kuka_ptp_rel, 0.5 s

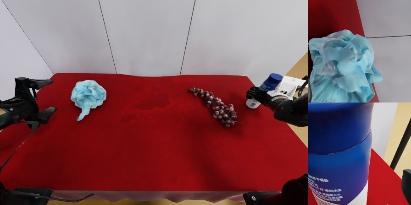R joints -28 113 -33 1 -54 0, 387 -507 89, 81 -42 -41, -46 -89 0, 99. L joints 32 82 -9 47 -52 -98, 301 342 151, 91 -12 -39, 36 -20 91, 99. Camera -1 -16 455, 67 -1 -74, 0 -100 1

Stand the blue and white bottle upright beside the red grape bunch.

R: PTP_REL {A1 -0.08, A2 -5.57, A3 3.59, A4 0.05, A5 3.65, A6 -0.07}
R: GRIP(99.4)
L: GRIP(99.8)
